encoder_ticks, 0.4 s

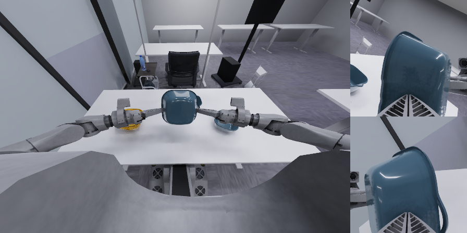R joints -105 -79 0 -114 84 0 43, 261 -101 269, 38 91 -14, 76 -40 -52, 0. L joints 106 73 -4 -114 -81 5 -44, 261 102 273, 39 -91 -13, -75 -39 53, 0. Base. Head 0 51. Camera -113 25 672, 63 0 -77, 0 -100 -1
853,1147,2047,755,2998,2051,2541,0,3252,2881,2004,753,1132,2102,1545,0,0,0,2048,2048,2623

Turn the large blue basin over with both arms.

964,1213,2032,727,3148,1808,2363,0,3205,2837,1969,728,969,2315,1720,0,0,0,2031,2048,2622
